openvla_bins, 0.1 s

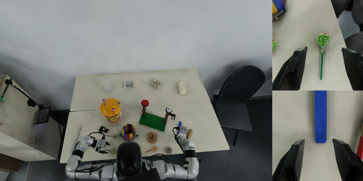R 319 345 1132, 12 10 99, 96 25 -14, 37. L -197 407 1057, 74 49 46, -17 80 -57, 48. Camera 1159, 0 -57 -82

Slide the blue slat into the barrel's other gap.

128 129 130 128 128 128 118 128 128 128 128 128 128 149
